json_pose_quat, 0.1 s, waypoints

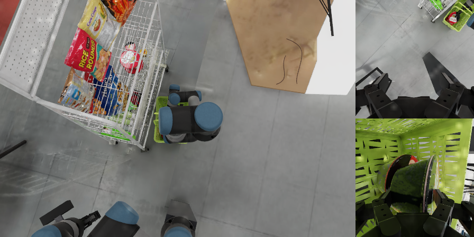R 217 -352 -758, -8 81 -58, -6 57 82, 68. L 330 246 296, 0 0 -100, -68 -74 0, 85. Camera 61 18 1297, 5 -20 -98, -97 -25 0
{"right": {"position": [0.217, -0.352, -0.758], "rotation": [0.023, 0.043, -0.887, -0.460], "gripper": 0.068}, "left": {"position": [0.330, 0.246, 0.296], "rotation": [0.001, 0.932, -0.363, 0.000], "gripper": 0.085}}

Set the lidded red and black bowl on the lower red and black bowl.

{"right": {"position": [0.216, -0.350, -0.756], "rotation": [0.023, 0.043, -0.887, -0.459], "gripper": 0.085}}
